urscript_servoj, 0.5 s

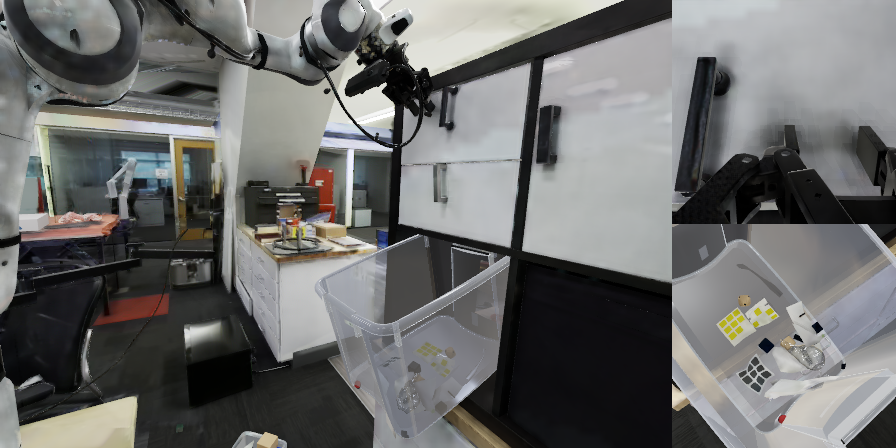R joints 6 13 3 -71 -11 135 15, 783 97 695, 79 -1 -61, 3 100 2, 44. Camera 235 -459 521, 48 86 -15, 87 -49 2
servoj([0.1003, 0.2228, 0.0555, -1.2324, -0.1956, 2.3621, 0.2631])
rq_move(127)

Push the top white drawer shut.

servoj([0.0921, 0.2451, 0.0607, -1.1914, -0.1838, 2.3395, 0.2252])
rq_move(130)
